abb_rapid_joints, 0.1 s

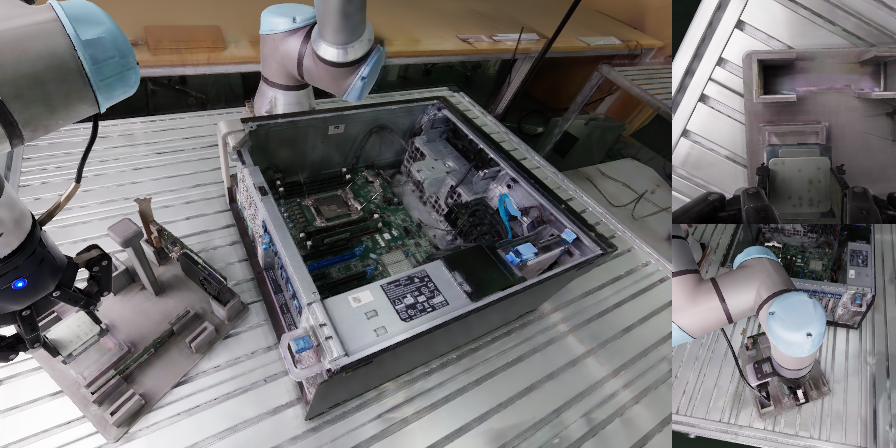R joints 36 -64 96 -123 -89 -83, 470 -422 79, 0 0 -100, -48 88 0, 43. Camera 721 -273 495, -55 38 -74, 42 90 15
MoveAbsJ [35.6,-63.7,96.4,-122.9,-89.3,-82.9], vmax, fine, tool0;
g_MoveTo 42.8;

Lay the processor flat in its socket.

MoveAbsJ [35.5,-73.1,92.1,-109.2,-89.3,-83.0], vmax, fine, tool0;
g_MoveTo 27.4;
